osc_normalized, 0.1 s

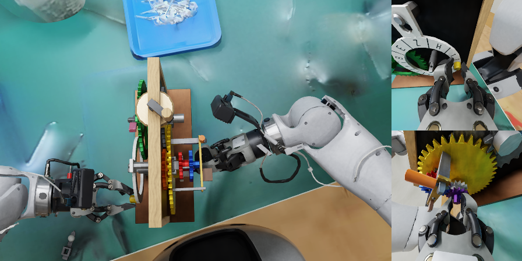R 302 -24 126, -6 98 -19, 53 -13 -84, 18. L 280 128 126, -31 -92 -23, -95 31 1, 15. Camera 233 5 946, 17 -5 -98, -30 -96 0

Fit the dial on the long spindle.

[0.000, 0.000, 0.000, 0.000, 0.000, 0.000, 0.77, -0.002, 0.001, -0.004, 0.004, 0.001, -0.004, 0.49]
